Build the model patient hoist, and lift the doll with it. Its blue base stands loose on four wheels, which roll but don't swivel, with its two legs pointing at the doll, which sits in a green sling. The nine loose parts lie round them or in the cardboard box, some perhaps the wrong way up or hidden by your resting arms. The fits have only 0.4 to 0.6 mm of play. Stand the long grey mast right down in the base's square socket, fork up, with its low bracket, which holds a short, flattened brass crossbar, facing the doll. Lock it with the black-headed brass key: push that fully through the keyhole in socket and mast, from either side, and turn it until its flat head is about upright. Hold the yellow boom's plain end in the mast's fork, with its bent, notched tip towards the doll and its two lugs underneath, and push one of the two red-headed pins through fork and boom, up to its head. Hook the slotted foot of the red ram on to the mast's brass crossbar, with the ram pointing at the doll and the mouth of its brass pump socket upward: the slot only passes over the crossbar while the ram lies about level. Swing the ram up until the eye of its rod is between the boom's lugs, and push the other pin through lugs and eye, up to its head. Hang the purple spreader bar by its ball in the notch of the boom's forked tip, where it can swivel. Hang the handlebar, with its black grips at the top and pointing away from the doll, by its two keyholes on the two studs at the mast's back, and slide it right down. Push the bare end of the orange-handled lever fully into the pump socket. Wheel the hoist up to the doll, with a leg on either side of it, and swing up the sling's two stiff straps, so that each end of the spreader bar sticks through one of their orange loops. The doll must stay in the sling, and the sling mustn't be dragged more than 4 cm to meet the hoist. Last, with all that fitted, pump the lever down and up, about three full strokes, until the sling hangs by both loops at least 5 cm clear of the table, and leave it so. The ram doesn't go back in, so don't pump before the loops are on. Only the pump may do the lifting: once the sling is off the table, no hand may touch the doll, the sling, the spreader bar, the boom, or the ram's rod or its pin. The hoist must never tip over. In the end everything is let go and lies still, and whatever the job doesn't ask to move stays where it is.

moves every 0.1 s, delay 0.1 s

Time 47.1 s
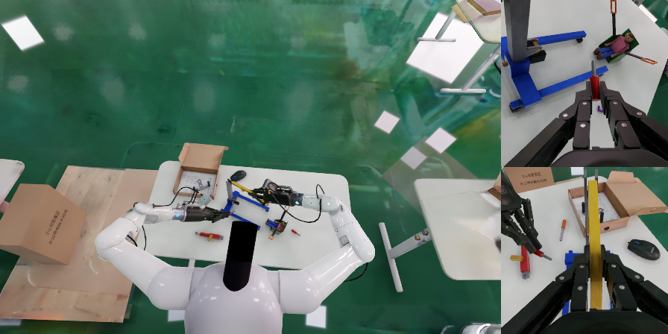C559 R499810401422550538544500590012e599757314 L472836382581555520548458423011e374750320

L488448522481479482490e489494483
L488448522480480481490
L491457522483483483490
L495461524485486484490
L501471523491491489490
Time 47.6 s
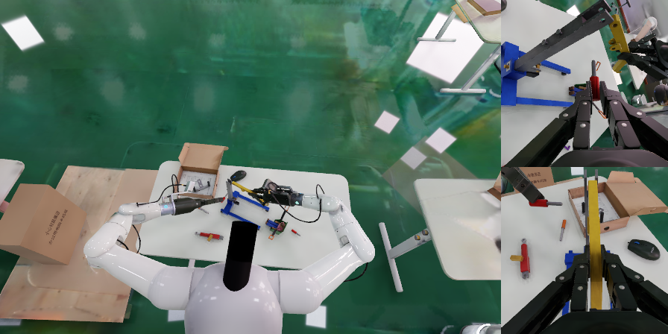C559 R499810401422550538544500590012e599757314 L466810394585538535549419469011e369746314

L505482520496496494490
L507491510499499497490
L506494503
L505496499
L504496499
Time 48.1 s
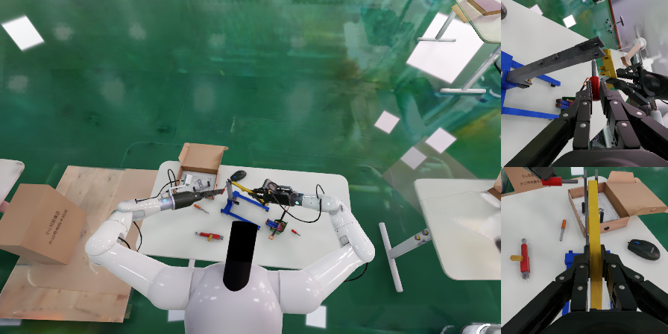C559 R499810401422550538544500590012e599757314 L466804400585534539545414477011e369745315

L504496499
L504496500
L503497500
L502498500
L502498500
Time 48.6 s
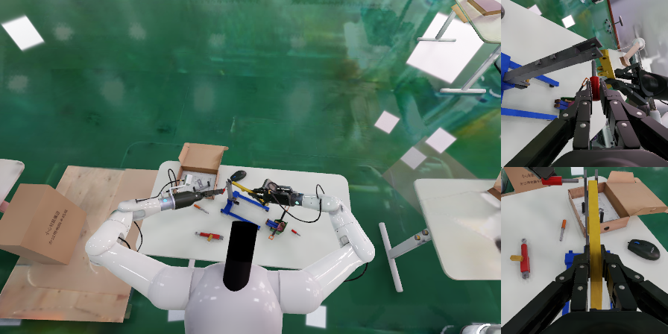C559 R499810401422550538544500590012e599757314 L467804400586534539545414477011e369745315

L501499500
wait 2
R497501500500501499490
R494501500
R497500500
R500499502
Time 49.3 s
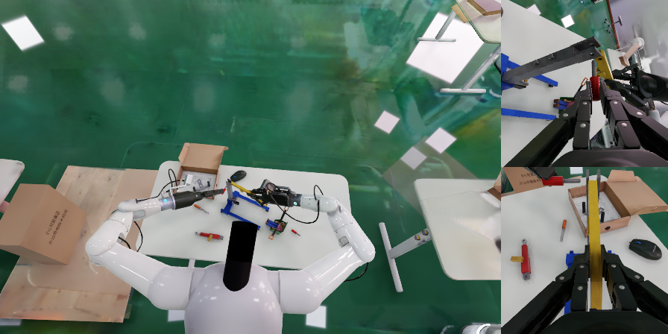C559 R497810401423551538545500589012e600756314 L468803400586533539544413477011e369746315

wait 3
R499500501
R497500501
R497500502
R498500502
R499500501
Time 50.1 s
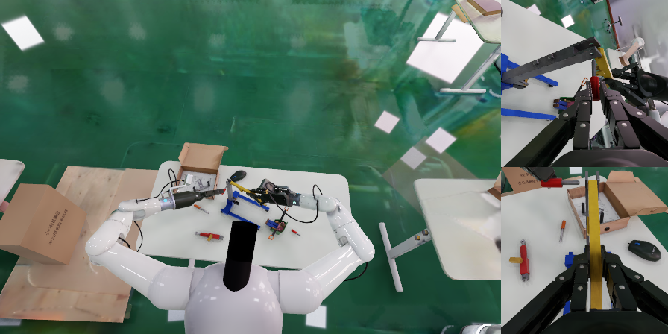C559 R496810401423551539545500589012e599756314 L468803400586533539544413477011e369746315

R498501500
R498501499
R497500498
R498500499
R500501501
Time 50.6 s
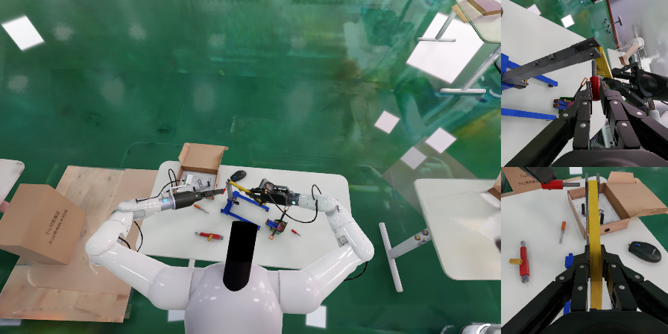C559 R495810401423551539545500589012e599757315 L468803400586533539544413477011e369746315

R500501502
hold
hold
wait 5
R498501501500501500490
R495501502
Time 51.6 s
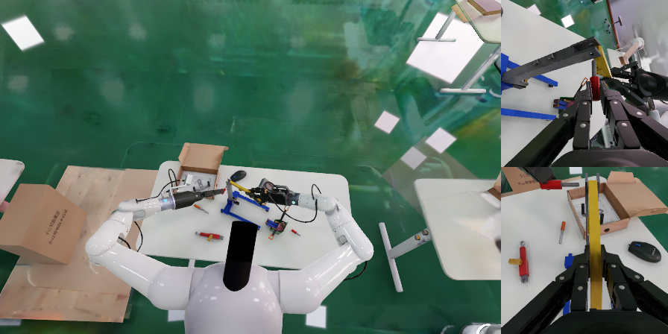C559 R495810402423551539545500589012e598757315 L468803400586533539544413477011e369746315

R495500502
R494500502
R493500504
R494499503
R497499502
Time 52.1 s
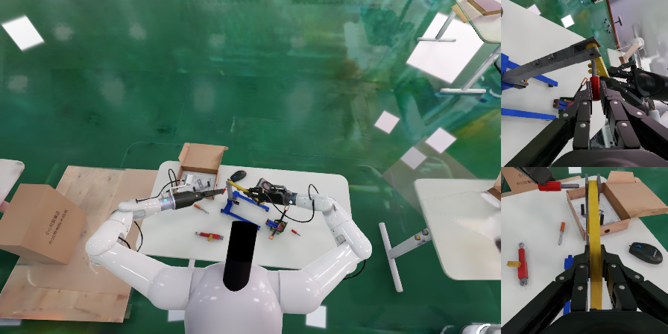C559 R493811403424551539545500589012e598757316 L468803400586533539544413477011e369746315

hold
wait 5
L500500503499500499490
L501500506
L502500506
L502500502
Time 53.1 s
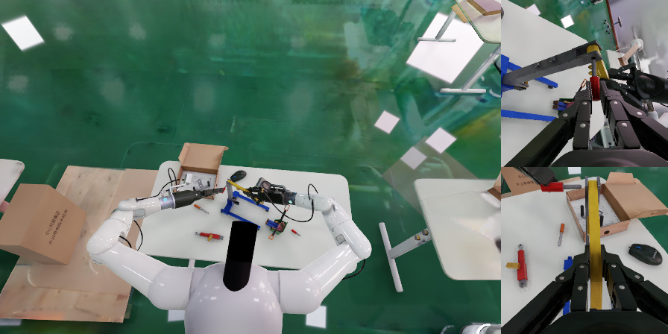C559 R492811403424551539546500589012e597757317 L467803402586533539544413478011e370746317

hold
hold
hold
L500502500499499500490
L501502500
hold
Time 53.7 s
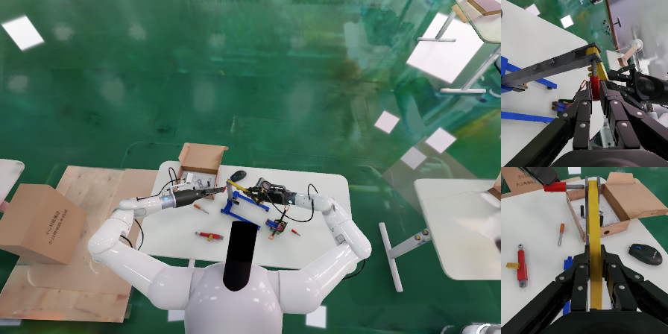C559 R492811403424551539546500589012e597757317 L468803402586533539543413478011e371746317

L499502500
hold
hold
hold
hold
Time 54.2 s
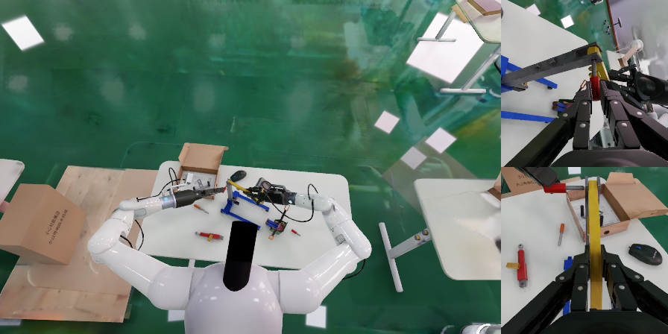C559 R492811403424551539546500589012e597757317 L468804402586533539544413478011e371746317

L501500501
L502499503
L503499505
L503499506
L504500507
L504500507
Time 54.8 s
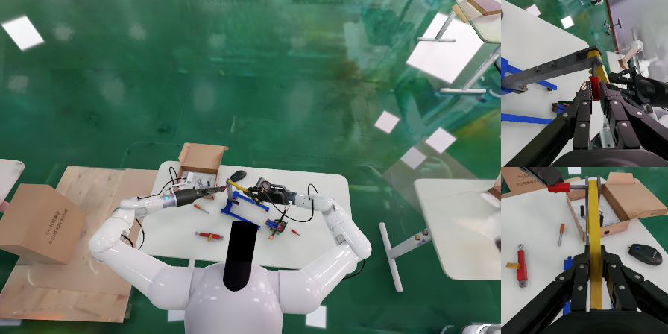C559 R492811403424551539546500589012e597757317 L469804404586533539543412479011e371746318

L503500505
L503500505
L504500507
L504500507
L503500506
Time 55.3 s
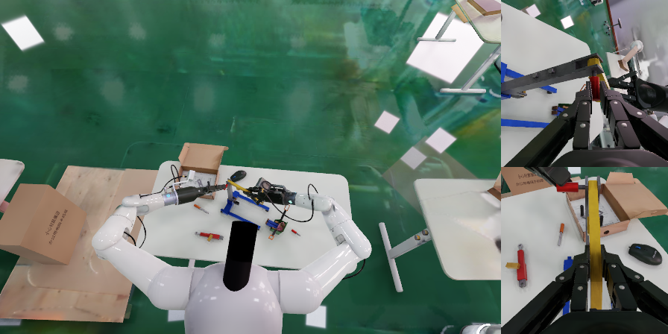C559 R492811403424551539546500589012e597757317 L470804406586533539543412479011e373747321

L503500506
L503500506
L502500504
L501500502
hold
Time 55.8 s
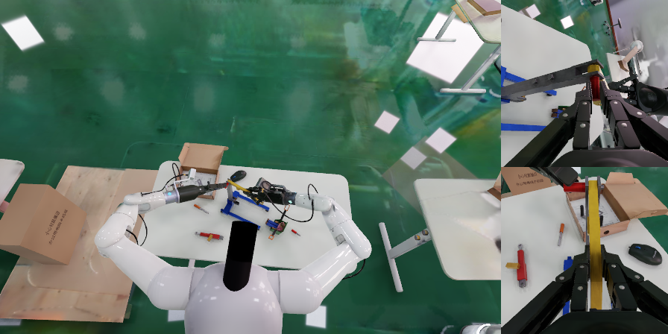C559 R492811404424551539546500589012e597757317 L471804408586533539543412479011e374748323

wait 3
L501500501501500501514
L501500501501500501514
L500499501500500500511
hold
hold
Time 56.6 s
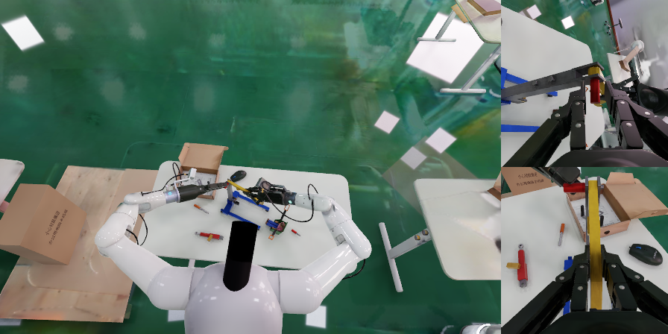C559 R492811403424551539546500589012e597757317 L471804409586533539544413478024e374747323

hold
hold
L489497493501501501500
L479495487502502502500
L466502478509505509500
L462509469515509515500
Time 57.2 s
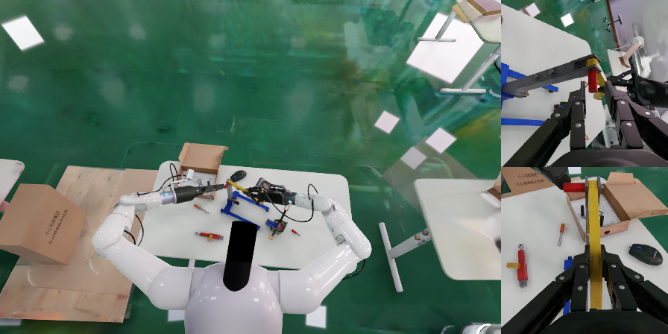C559 R492811403424551539546500589012e597757317 L467803405586535537546415473024e372746320

L468518465519513518512
L476524467522516519512
L484529467521519520508
L487533468520520520500
L488533472518522521500
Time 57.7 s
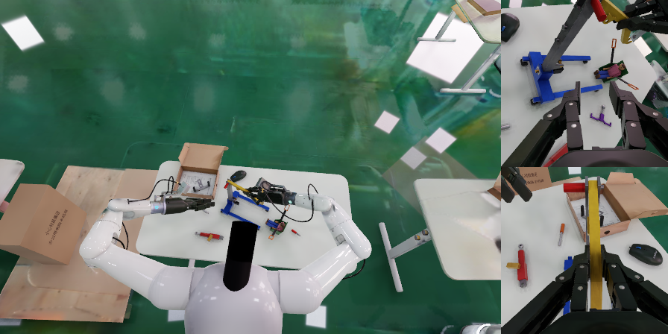C559 R492811403424551539546500589012e597757317 L455815387582550528554451431036e367741313

L486535474516522522500
L486536478514524523500
L484537479511525523500
L485537484508526524500
L485538486506525525500
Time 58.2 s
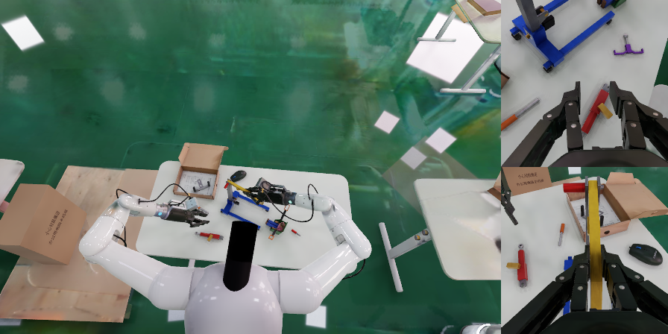C559 R492811403424551539546500589012e597757317 L446835374565575511529489405036e369738317

L486540490505526525500e521499534
L486542493504526525500e527503538
L492543492503522520500
L496541492502519515500
L499532495501511509500
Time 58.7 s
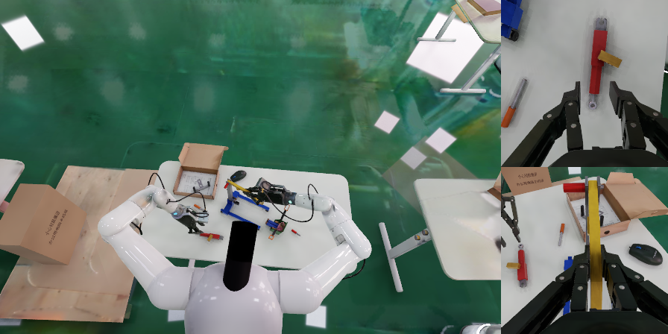C559 R492811403424551539546500589012e597757317 L437857369531595498490501401036e379738332

L504523495501506504500
L503512497
L501505497
hold
hold
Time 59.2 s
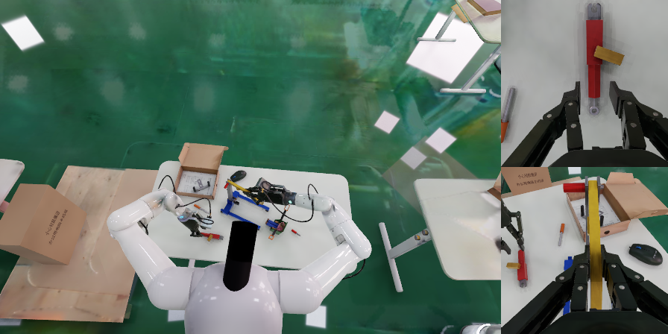C559 R492811403424551539546500589012e597757317 L438865368525597497482502402036e384741336

L502510498
L503517498
L503516497498500500500
L502513497
L504511497
L503510498
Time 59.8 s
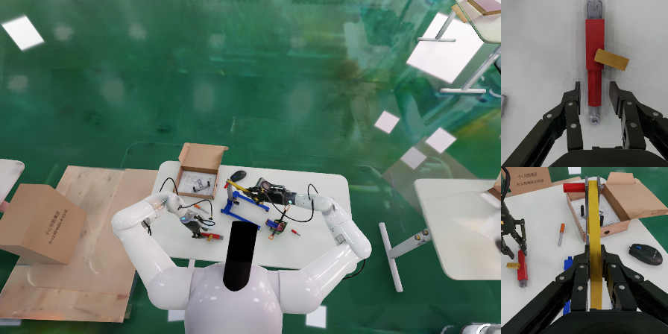C559 R492811403424551539546500589012e597757317 L439871367525597496482501402036e386745337

L501508499
L501508499
L501508499
L501508499
L500506499
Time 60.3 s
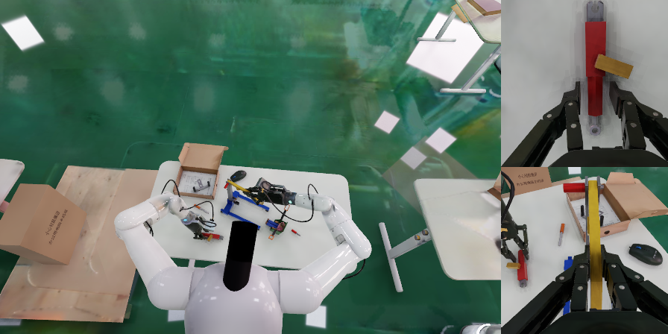C559 R492811403424551539546500589012e597757317 L440874367525597496482501402036e387747337

L500504499500500500472
L499502499500500500472
L499501499500500500482
L499501499500500500491
L499501499500500500491
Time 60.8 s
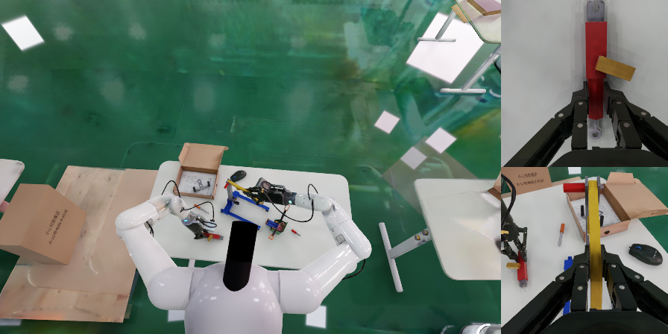C559 R492811403424551539546500589012e597757317 L441876367525597496482501402018e387747337

L499501499500500500491
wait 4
L497487500499499500490
L495474501499498500490
L480462511499489500490
L466458518499481500490
L449472523500473501490
L442487525500470501490
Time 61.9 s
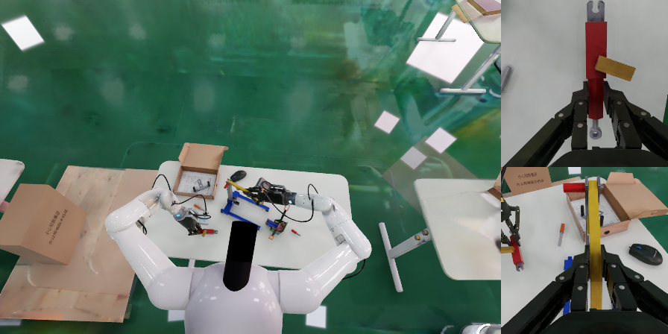C559 R492811403424551539546500589012e597757317 L431862370525597498500498400018e382740334

L438501523501470501490
L441506522501471500490
L448517517501475500490
L456526514501479501490
L476527506501488500490
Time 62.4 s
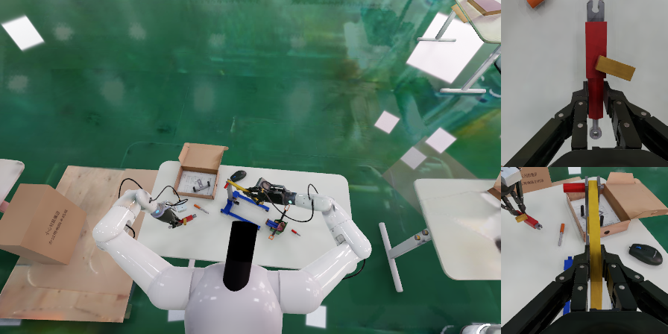C559 R492811403424551539546500589012e597757317 L403865381522597511547500412018e375741326

L491524502500496500490
L501519500
L503515501e504513501
L504507501e501509498
L501503498
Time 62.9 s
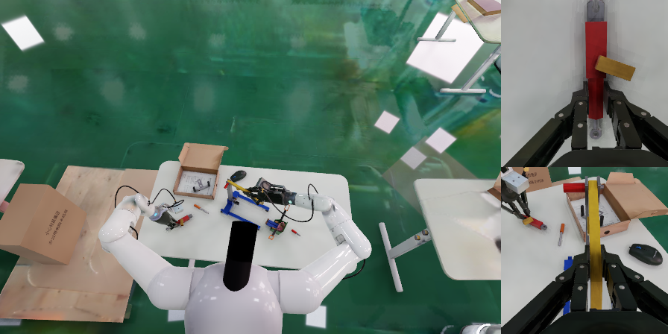C559 R492811403424551539546500589012e597757317 L398875383521597513553500415018e377747326

hold
hold
hold
L501500500500499500514
L501500500500499500514
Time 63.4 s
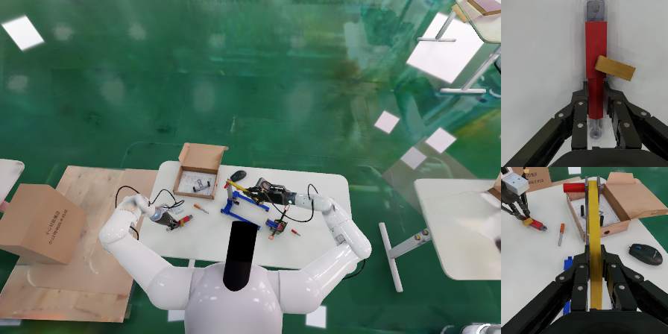C559 R492811403424551539546500589012e597757317 L399875383521597513554500416019e377748326

L500500500500500500511
hold
hold
hold
hold
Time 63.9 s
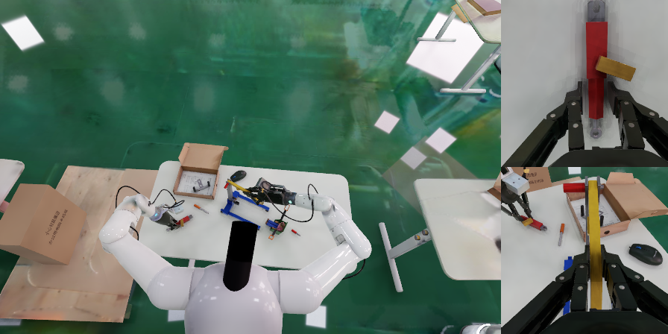C559 R492811403424551539546500589012e597757317 L399875383520597513554500416030e377747326

L500487500
L500475500
L500472503502507501500
L501476502503514502500
L504481500504521502500
L506483500504525502500
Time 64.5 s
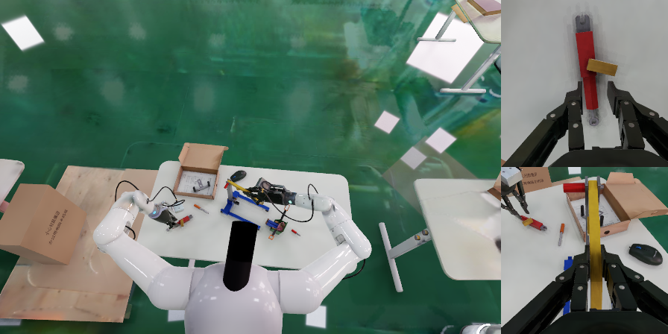C559 R492811403424551539546500589012e597757317 L400866382521597511541502409030e375742325

L508484500505530503507
L511483501506535503507
L514484500506537503505
L514485500506537503500
L513486500506538503500
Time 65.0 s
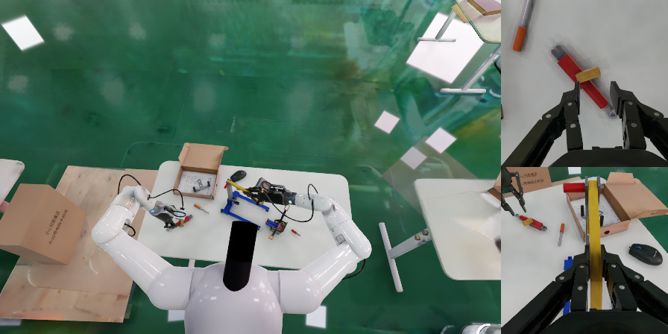C559 R492811403424551539546500589012e597757317 L405858380522597507480512403037e375739326

L512487500506538503500
L511489500505538504500
L510490501504538506500
L509492501502538507500
L508494501501538508500
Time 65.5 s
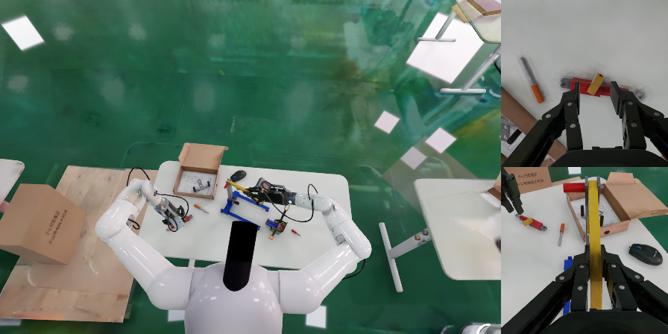C559 R492811403424551539546500589012e597757317 L409853379517599501420514441037e379737331

L505496501500537511500
L503498501499538513500
L502500502497538514500
L500502503496537516500
L498505503495536518500
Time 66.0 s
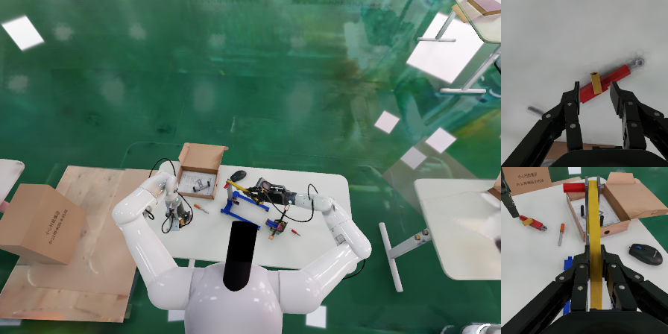C559 R492811403424551539546500589012e597757317 L409853378493600493400493505037e392735343

L497507503494535520500
L495511503493534520500
L495514502492535520500e556510520
L493517501492531518500e549513513
L494518504493528515500
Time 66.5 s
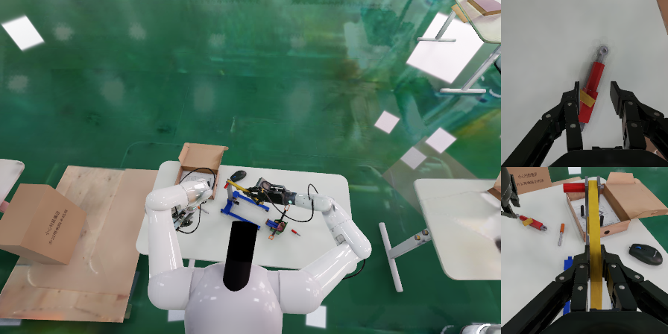C559 R492811403424551539546500589012e597757317 L403858379455589498429466562037e415738354

L494518502495518509500
L494517500497510505500
L495510501499503502500
L500504500
hold
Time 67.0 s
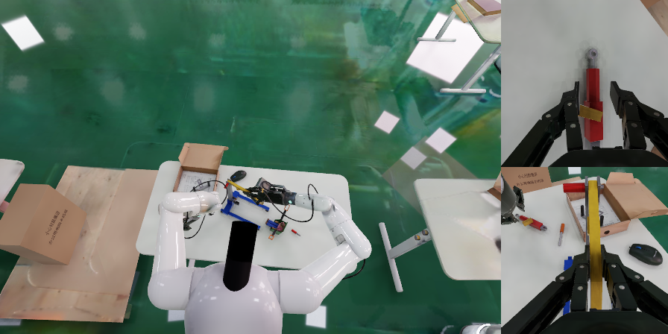C559 R492811403424551539546500589012e597757317 L399864380444583504450462578037e425746355

L502500501
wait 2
L496508501
L492514501500501500500
L490513499
L490510498
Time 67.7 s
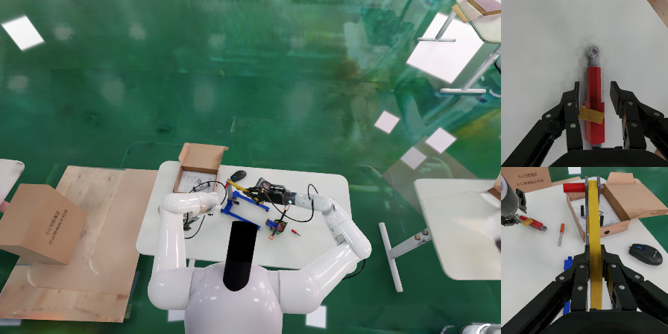C559 R492811403424551539546500589012e597757317 L398868380444583504450463578037e424748355

L491509499
L492508499
L493506500
L493506500
L493506500
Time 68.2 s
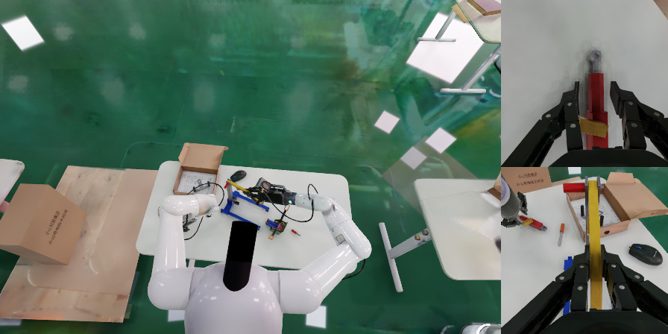C559 R492811403424551539546500589012e597757317 L396872380444583504450463578037e423750354

L493506499
L494504499
L495502499500500501471
L496502499500500500471
L498501499500500500481
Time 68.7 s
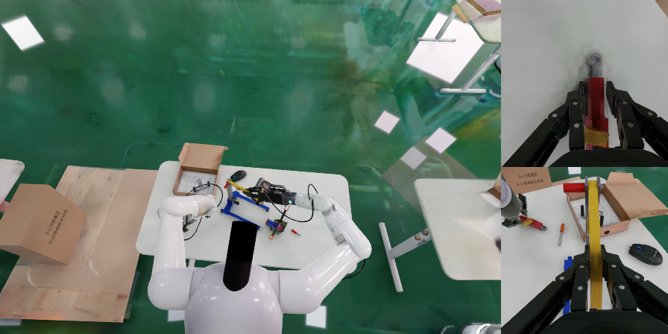C559 R492811403424551539546500589012e597757317 L394874380444583504450462578024e423752353

L499500500500500500490
L499500500500500500490
L499500500500500500490
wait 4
L503486500501498498490
L507473500501496496490
L519461504503489489490
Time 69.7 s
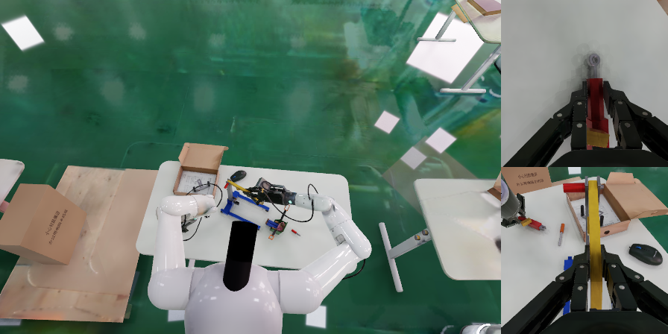C559 R492811403424551539546500589012e597757317 L395871379446584503448464578020e420749353

L532458505505483483490
L538462507506479478490
L540468506506478476490
L542474505505478474490
L544478504504479472490
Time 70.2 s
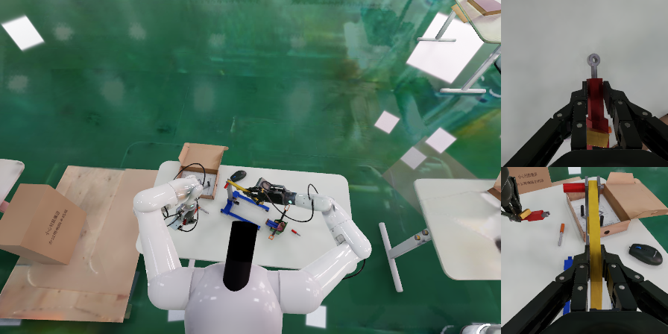C559 R492811403424551539546500589012e597757317 L416855380480598497418484554020e403733350

L544481503503479472490
L544483502502478471490
L545486501501479471490
L543489500500479471490
L545490500499480471490
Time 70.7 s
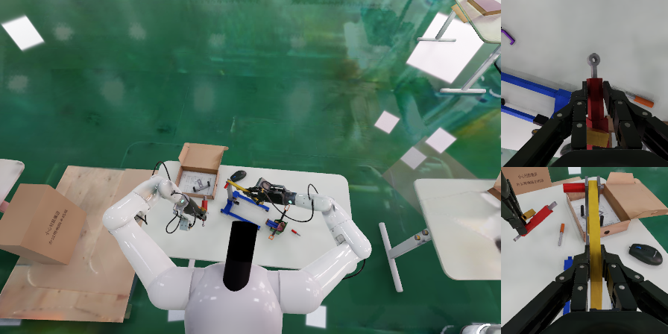C559 R492811403424551539546500589012e597757317 L442845382532595503407531521020e383734335

L545491499498480471490
L546493499497480471490
L546496498496481471490
L548498498495481471490
L549501498493481472490
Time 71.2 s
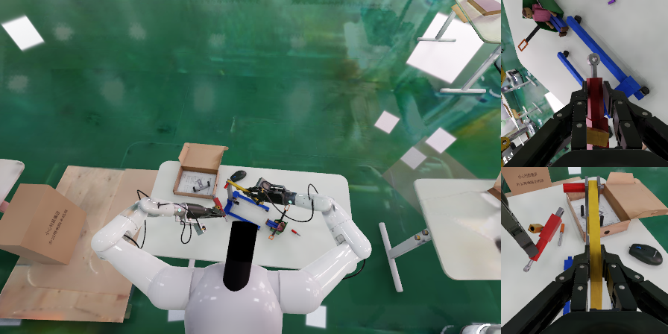C559 R492811403424551539546500589012e597757317 L469839384573565520434575493020e373750319

L552506497492481474490
L558508496492482474490
L559512496493485479490
L557517498494487485490
L550516502498491492490
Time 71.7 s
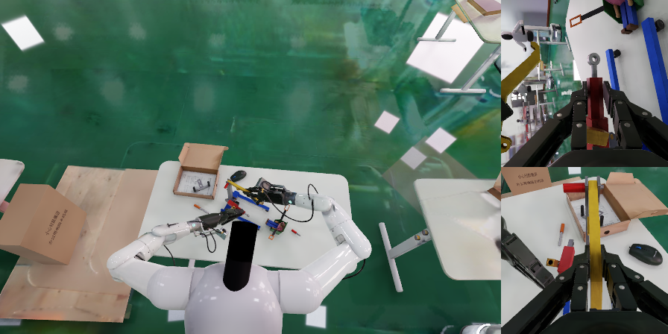C559 R492811403424551539546500589012e597757317 L493841388584535541475593472020e380774307

L544515503499494496490
L537515509500495500490
L535514513500494501490
L520509514500496501490
L506503512500498500490
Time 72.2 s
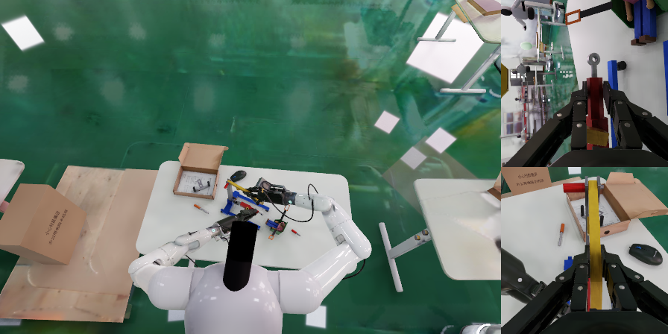C559 R492811403424551539546500589012e597757317 L510850392579534551480593468020e393789304

L498501510e505503501
L501497504
L504498498
L503498498
L503498499
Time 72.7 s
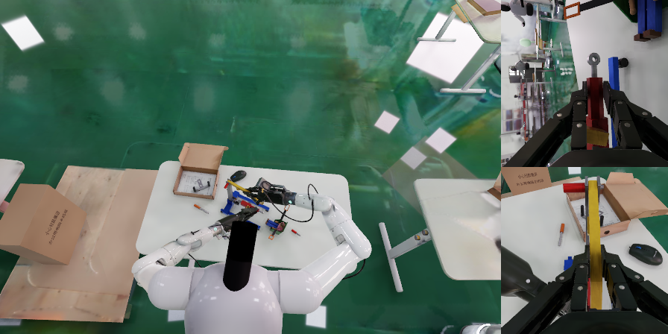C559 R492811403424551539546500589012e597757317 L510851395578535552480593468020e396790305

L503498500
L502498500
hold
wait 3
L498499502
L495499503501499499490
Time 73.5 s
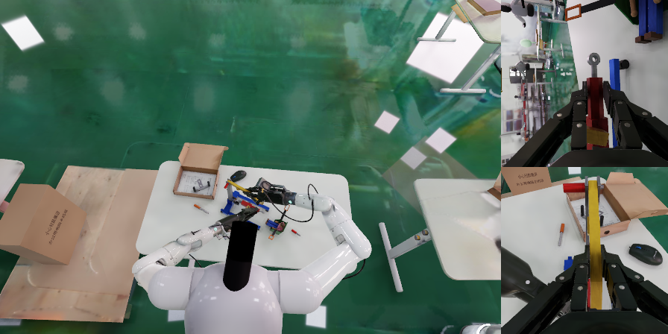C559 R492811403424551539546500589012e597757317 L511851395578534552481593468020e396791305

L492500504e502504493
L496503499
L501502497
hold
hold
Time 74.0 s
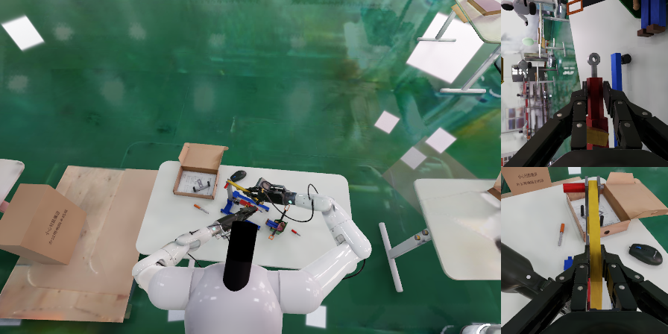C559 R492811403424551539546500589012e597757317 L509850396578533553481593469020e396791303

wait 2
L499500500501500500490
L497500501
L496502501
L495502501
L493501503
L492501503
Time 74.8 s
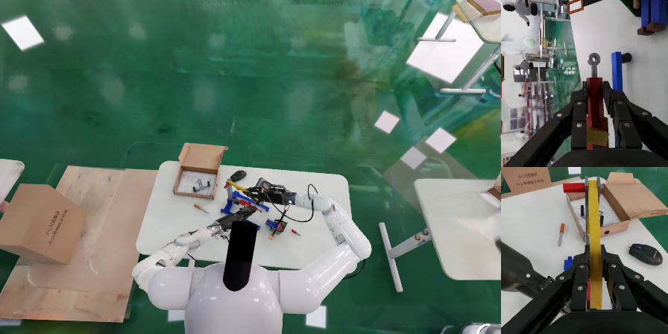C559 R492811403424551539546500589012e597757317 L508850396578533553482594470020e396792302

L492501504
L492500504
L491501505
L492501505
L495500504
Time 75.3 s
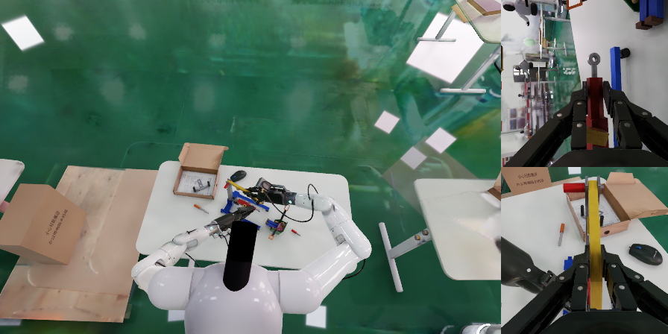C559 R492811403424551539546500589012e597757317 L506851397578533553482593470020e396791302

L496500503
L497500502
L497500502
L498500501
hold
